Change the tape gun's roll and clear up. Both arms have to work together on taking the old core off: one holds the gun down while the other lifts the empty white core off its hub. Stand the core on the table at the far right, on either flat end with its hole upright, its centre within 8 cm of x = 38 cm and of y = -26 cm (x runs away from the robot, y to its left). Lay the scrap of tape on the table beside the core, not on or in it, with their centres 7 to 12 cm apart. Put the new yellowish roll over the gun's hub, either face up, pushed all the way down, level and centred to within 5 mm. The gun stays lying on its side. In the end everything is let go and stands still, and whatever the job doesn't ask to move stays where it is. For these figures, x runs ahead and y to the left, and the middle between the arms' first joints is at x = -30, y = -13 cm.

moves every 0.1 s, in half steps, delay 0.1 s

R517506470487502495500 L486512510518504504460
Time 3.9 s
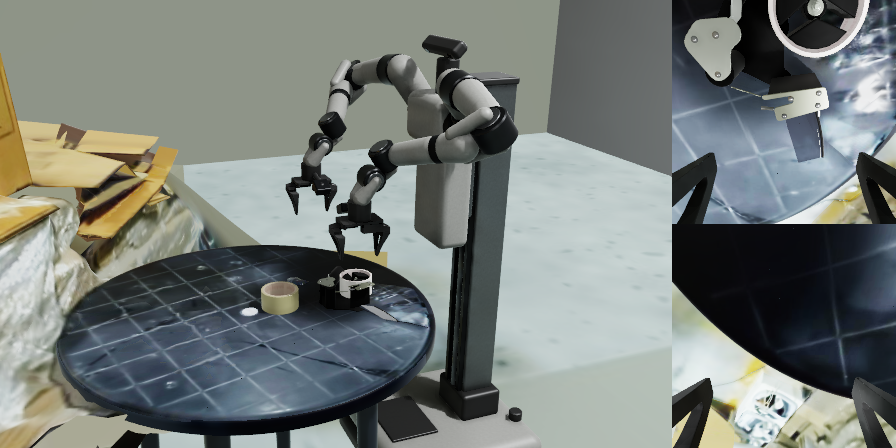C520 R483672743500600500406500465089e514586814 L515672659500600499594500534090e583585626

R534512442475504493500 L473526516533506508460
R557520414464506487500 L469536510541504511460
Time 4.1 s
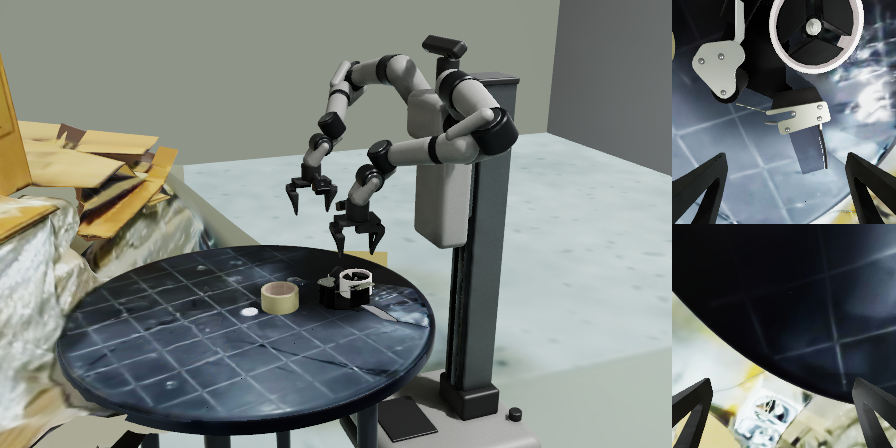C520 R484672740500600494406498466089e514587814 L512672662497600508595501530065e584586625

R567526403459506485500e484542490 L475542510542504507460
R567526397457506484500e484542486 L472540513544506508462e497522497
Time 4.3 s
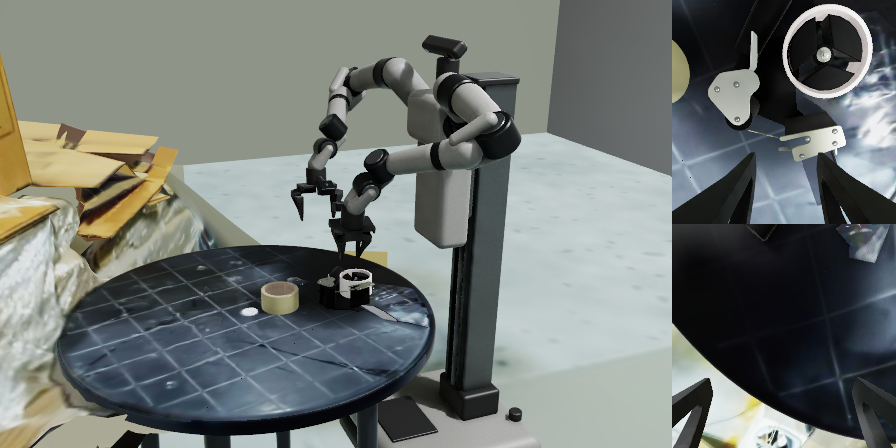C520 R488673733503599485405498468089e513591814 L509674663494598519596500528039e585587625

R562524399459508485500 L467538514543506509477e489532496
R551522401460508487500 L463536519543506511500
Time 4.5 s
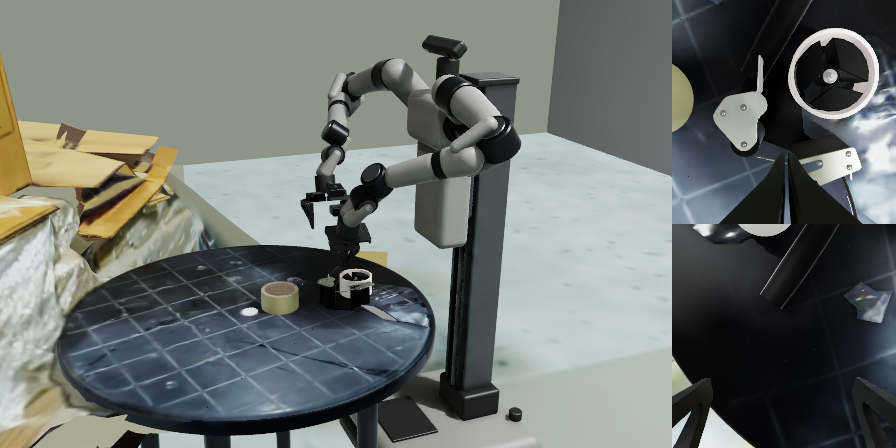C520 R497676720509593466404498470089e511596812 L505679665492592537597499524001e585591624

R562526401459508485500 L461534526545506512500
R557526414459508485500e497556484 L468538523544506508500
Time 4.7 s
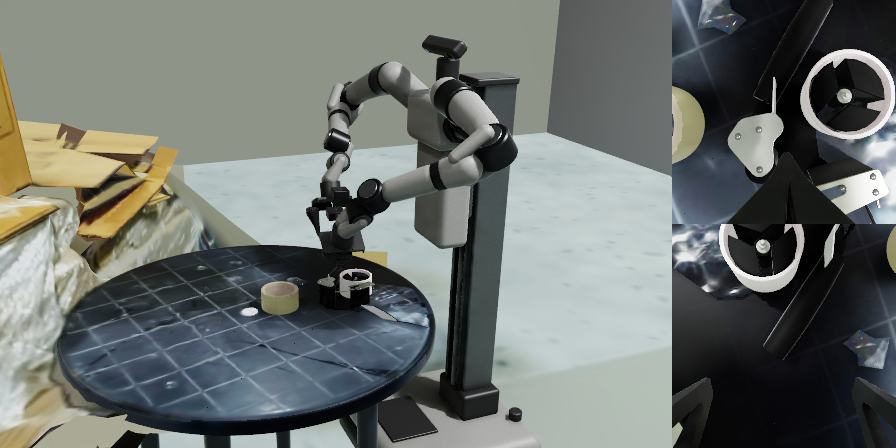C520 R502678709511587452404497473089e511604811 L501682668488585551598501521000e583595624

R546524425459508485500e501546485 L471536521542508507500
R531528443477506492500 L486522514526504503500
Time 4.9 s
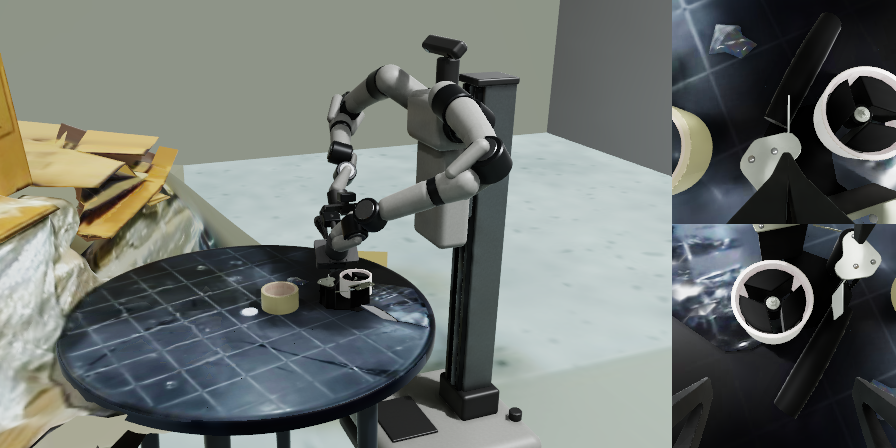C520 R508680700514577438403498476089e510610809 L497685669487576563598501519000e581602624

R519532447492504497500 L499510508511500500500
R519536454 L504500501
